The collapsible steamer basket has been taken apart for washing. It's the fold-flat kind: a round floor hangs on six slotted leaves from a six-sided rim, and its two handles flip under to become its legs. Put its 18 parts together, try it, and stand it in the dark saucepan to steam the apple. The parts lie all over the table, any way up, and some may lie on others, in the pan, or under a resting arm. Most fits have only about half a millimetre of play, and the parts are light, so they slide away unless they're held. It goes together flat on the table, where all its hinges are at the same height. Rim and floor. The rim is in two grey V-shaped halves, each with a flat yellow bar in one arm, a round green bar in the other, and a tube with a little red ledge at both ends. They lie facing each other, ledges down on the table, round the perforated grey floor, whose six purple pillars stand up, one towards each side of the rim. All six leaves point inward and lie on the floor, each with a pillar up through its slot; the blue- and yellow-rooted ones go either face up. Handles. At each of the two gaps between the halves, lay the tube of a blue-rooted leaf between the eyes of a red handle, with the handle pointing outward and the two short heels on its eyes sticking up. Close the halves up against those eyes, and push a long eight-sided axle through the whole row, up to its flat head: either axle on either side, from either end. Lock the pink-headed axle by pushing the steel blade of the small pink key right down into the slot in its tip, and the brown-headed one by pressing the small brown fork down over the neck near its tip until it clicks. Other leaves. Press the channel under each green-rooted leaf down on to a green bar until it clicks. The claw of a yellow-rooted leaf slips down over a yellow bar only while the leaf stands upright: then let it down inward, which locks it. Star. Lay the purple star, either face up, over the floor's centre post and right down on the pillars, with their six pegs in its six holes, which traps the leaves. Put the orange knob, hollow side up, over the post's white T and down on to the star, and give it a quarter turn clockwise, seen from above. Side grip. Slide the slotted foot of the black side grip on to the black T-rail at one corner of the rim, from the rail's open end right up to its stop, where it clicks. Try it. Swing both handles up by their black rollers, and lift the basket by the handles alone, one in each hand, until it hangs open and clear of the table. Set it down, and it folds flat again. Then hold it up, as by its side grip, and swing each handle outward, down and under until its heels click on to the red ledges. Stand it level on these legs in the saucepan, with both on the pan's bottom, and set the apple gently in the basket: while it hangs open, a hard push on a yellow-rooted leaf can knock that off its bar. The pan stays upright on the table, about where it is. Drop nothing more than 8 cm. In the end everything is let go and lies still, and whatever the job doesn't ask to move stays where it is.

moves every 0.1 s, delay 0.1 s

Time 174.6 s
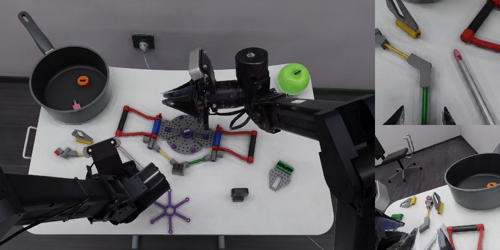C565 R488667342401516499505532594016 L457700315468573561591505541031

L495498501502499503500
L495498501502499503500
L491505507503499503500
L489511511503499503500
L488513513503499503500
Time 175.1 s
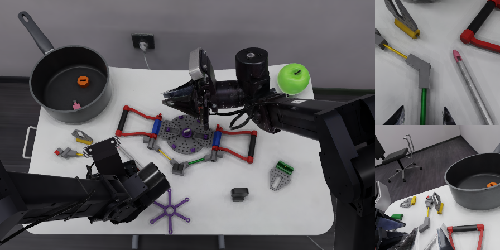C565 R488667342401516499505532594016 L455702317468572561590505542031

L491509511503500503500
L493507509503500503500
L494506507502500503500
L493506506502500503500
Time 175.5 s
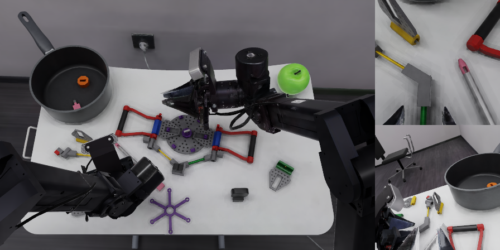C565 R488667342401516499505532594016 L454706320467571562590505542031

L493505505502500503500
L494504504
L495504504
L494505504
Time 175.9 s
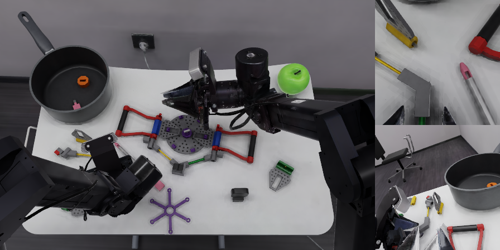C565 R488667342401516499505532594016 L453708321467571562591505542031

L494504503
L495501502
L496500500
L496500500
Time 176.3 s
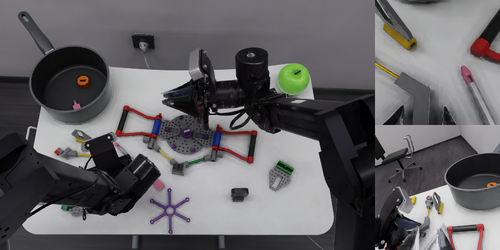C565 R488667342401516499505532594016 L452709322467571563591505542031

L496500500
L496500499501499502468
L496500499501499502468
L496499499501499502482
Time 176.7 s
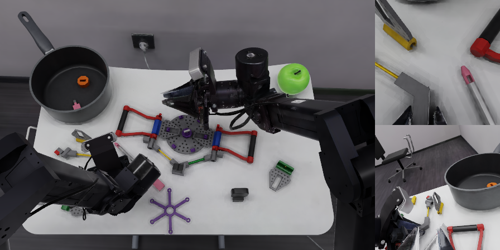C565 R488667342401516499505532594016 L452709322467571563591505542012

L496499499500500502489
L496500499500500502489
L496500499500499502489
L496500499
L496500499
L496500499
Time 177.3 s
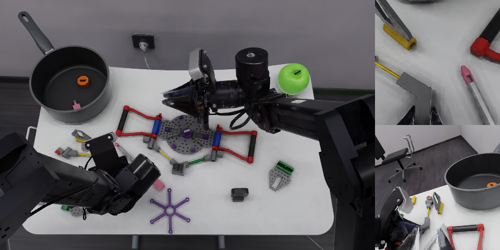C565 R488667342401516499505532594016 L453709322467571562591506542012

L496500499
L496500499
L496500500
L496499500
L496499499
L496500499
L496500500
L496499500
L497499500
L497500499
L497500499
L496499500
L496499500
L496500500
L497500500
L497499500
L497499499
L497499499
L496500500
L496500500
L497499500
L497499500
L497490500
L497479500
L502471492501498498490
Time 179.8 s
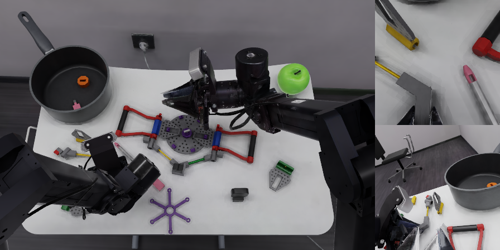C565 R488667342401516499505532594016 L452706322466571562591507542012

L508470484501497495490
L509473482500495490490
L508475484499492485490
L508480489499490482490
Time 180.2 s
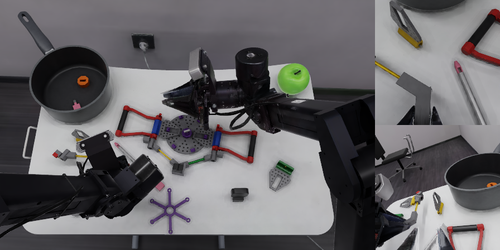C565 R488667342401516499505532594016 L456695317472575560588496546012

L508485492499489482490
L508488495499489482490
L508489497499489481490
L509489499500489481490
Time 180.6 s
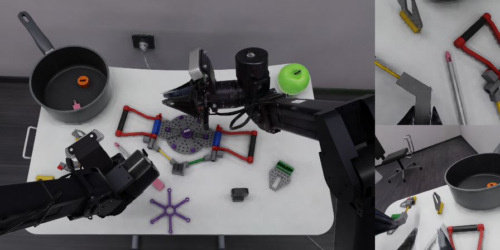C565 R488667342401516499505532594016 L459691314484581556578476557012

L509489500500490481490
L509490501499490481490
L510490503499490481490
L511490504499490481490
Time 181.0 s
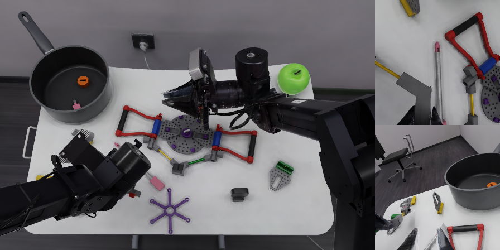C565 R488667342401516499505532594016 L462687314496584553563461567012

L512489505499491480490
L512487507500491479490
L513487508500491479490
L513486508500491479490
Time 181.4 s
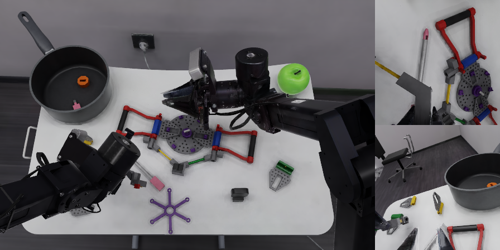C565 R488667342401516499505532594016 L466684315511584553544448574012

L513485509499492479490
L513483510500492479490
L513483511500493479490
L513481512500493478490
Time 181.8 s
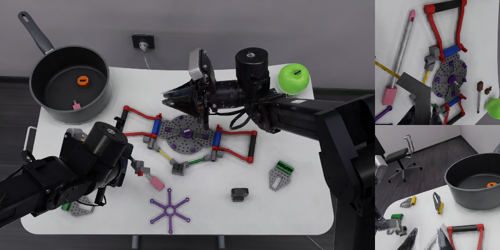C565 R488667342401516499505532594016 L470679318526580553522441578012

L513480512500494478490
L512478513501495478490
L512476514501495477490
L511474515502496477490
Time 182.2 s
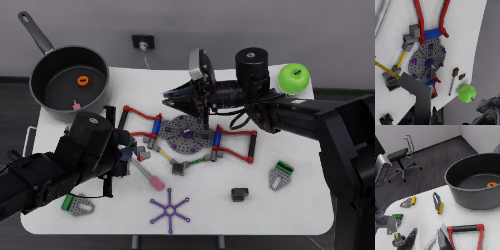C565 R488667342401516499505532594016 L473673323541572556500439579012

L511473514502497477490
L509471515502497477490
L509469516503498476490
L507468516504499476490
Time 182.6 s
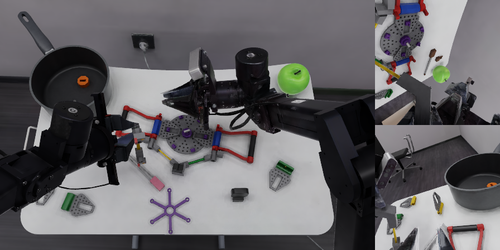C565 R488667342401516499505532594016 L475665328556558559480441578012

L505467516504500477490
L503467517505501477490
L501468517506502477490
L498473518507504477490
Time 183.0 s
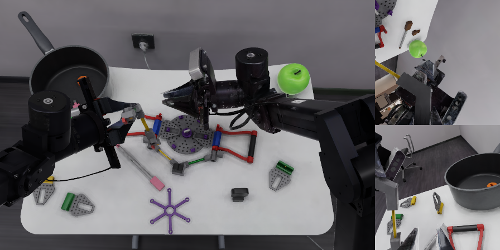C565 R488667342401516499505532594016 L475656334569539561463446575012

L495475519509505478490
L497481511507504485490
L499490508506504491490
L499500507505503494490
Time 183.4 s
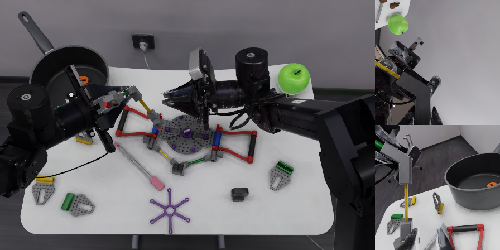C565 R488667342401516499505532594016 L473652339576521561456449574012

L497505508504502495490
L498501507504502496490
L498498506505502496490
L499498505504502497490
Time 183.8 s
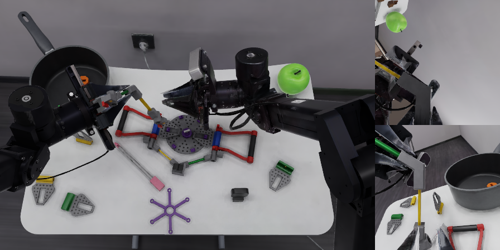C565 R488667342401516499505532594016 L472656342578518560455449574012

L499498504504502497490
L499498504504502497490
L499498504504501497490
L500496503504501497490
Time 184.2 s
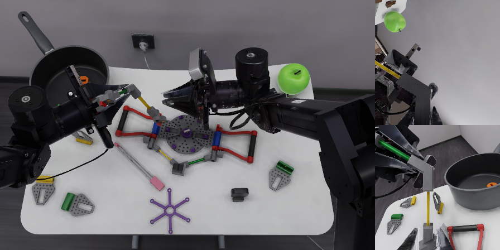C565 R488667342401516499505532594016 L471658344579516560454449573012

L500495501503501498490
L501494500503501498490
L501494500
L501494500
